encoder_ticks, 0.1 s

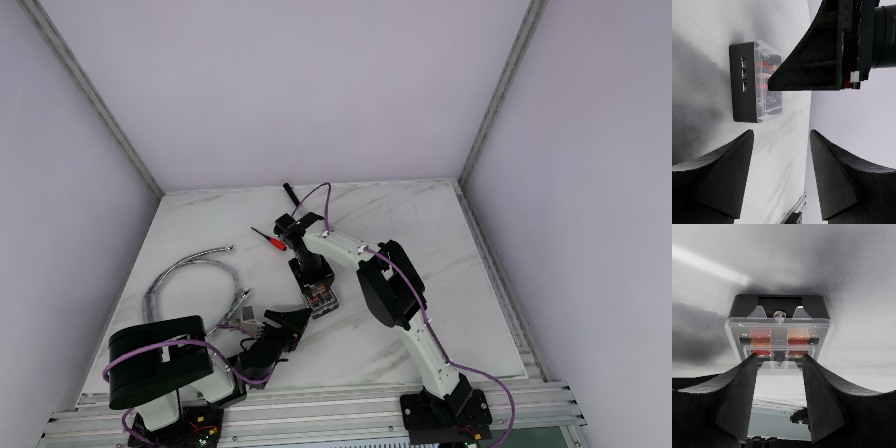R joints 42 131 111 -69 0 18, 298 -19 49, 1 0 -100, 41 -91 0, 44. L joints -68 106 13 75 -44 -90, 219 18 66, 90 -37 -22, 12 -28 95, 57. Camera -91 -61 842, 62 -2 -78, -5 -100 -1
2524,3542,3311,1262,2052,2257,44,1277,3250,2196,2899,1553,1024,57

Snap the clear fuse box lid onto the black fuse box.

2524,3492,3308,1265,2054,2257,84,1266,3205,2193,2898,1559,1024,57
